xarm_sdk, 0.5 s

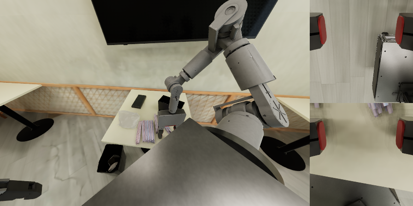R 340 -342 29, -1 0 -100, -53 -84 0, 106. L 459 420 173, -1 -4 -100, 0 -100 4, 106. Base. Head -38 42. Camera 121 -35 717, 58 -46 -67, -62 -78 0
right.set_servo_cartesian([340.0, -342.4, 29.0, -179.9, 0.4, -32.3])
right.set_gripper_position(850)
left.set_servo_cartesian([458.5, 419.6, 173.4, 178.0, 0.7, -0.2])
left.set_gripper_position(850)
base.move(0.0, 0.0, 0.0)
head.move(-37.9, 41.9)

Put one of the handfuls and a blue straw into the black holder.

right.set_servo_cartesian([364.7, -353.3, 26.4, -179.7, -0.2, -31.9])
head.move(-37.8, 41.9)
